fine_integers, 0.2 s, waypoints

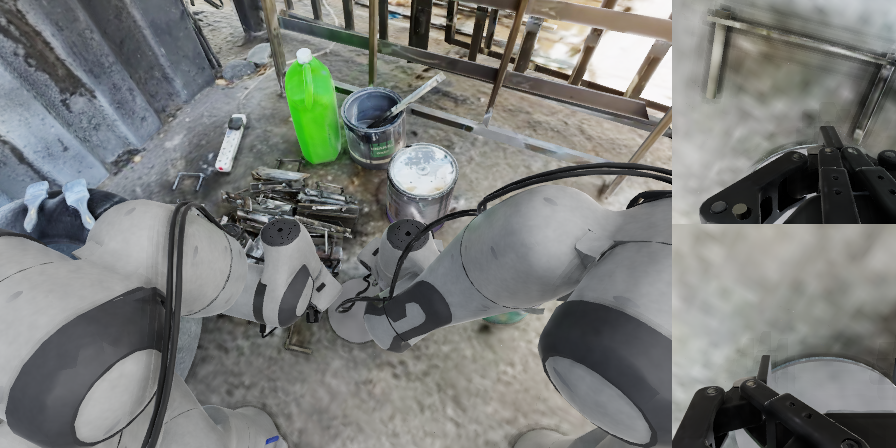R 312 -5 23, -2 6 -100, -100 -9 1, 88. L 294 169 34, -6 -4 -100, 99 9 -7, 0. Camera 5 -1 935, 50 14 -86, 8 -99 -12
31199,-485,2302,-22946,20908,837,8760,29381,16944,3394,-21002,-23094,1132,1

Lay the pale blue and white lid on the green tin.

31017,-547,1725,-22900,20863,824,8756,29649,17208,3107,-21088,-23019,1241,0
